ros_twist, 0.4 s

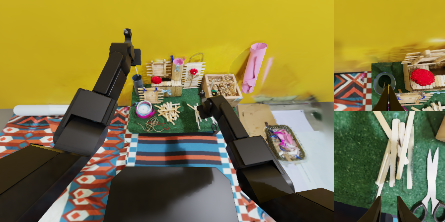R 558 -177 69, 16 6 -98, 31 -95 -1, 19. L 747 188 277, 66 0 -75, -1 -100 -1, 1. Base. Camera 220 23 692, 50 0 -86, 1 -100 0

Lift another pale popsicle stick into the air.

right_twist: {linear: {x: -0.007, y: -0.014, z: -0.060}, angular: {x: -0.03, y: 0.14, z: -0.05}}
right_gripper: {position: 0.020}
left_twist: {linear: {x: 0.000, y: 0.000, z: 0.000}, angular: {x: 0.00, y: 0.00, z: 0.00}}
left_gripper: {position: 0.000}
cmd_vel: {linear: {x: 0.000, y: 0.000}, angular: {z: 0.000}}
